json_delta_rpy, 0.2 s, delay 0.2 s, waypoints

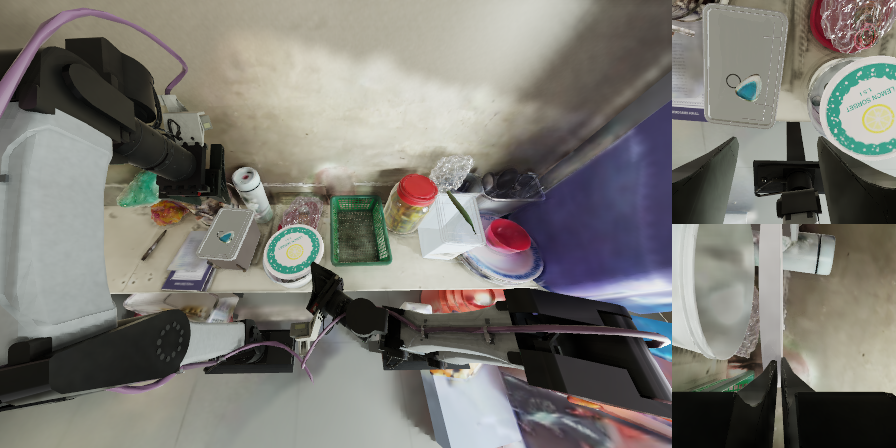R 170 66 154, 60 79 -13, 7 11 99, 2. L 271 275 315, 46 1 -89, 2 -100 0, 60. Camera 0 14 626, 55 -1 -84, -2 -100 1

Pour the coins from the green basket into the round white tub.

{"right": {"position": {"x": -1.9, "y": 4.0, "z": -4.0}, "rotation": {"roll": 0.3, "pitch": -0.1, "yaw": -0.7}, "grip": 0.00}, "left": {"position": {"x": -1.0, "y": 0.2, "z": 0.6}, "rotation": {"roll": -0.1, "pitch": 0.4, "yaw": 0.0}}}
